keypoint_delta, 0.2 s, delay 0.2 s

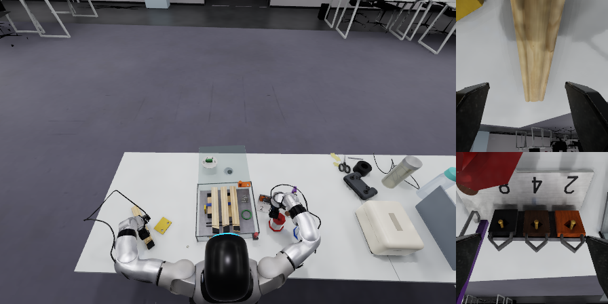R 240 920 451, 10 94 33, -97 1 25, 79. L -396 963 371, -24 89 38, -83 1 -55, 59. Camera 1027, 1 76 65, 100 -2 0

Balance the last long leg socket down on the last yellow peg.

R500500500505500499496500501 L498502497494500493501503499
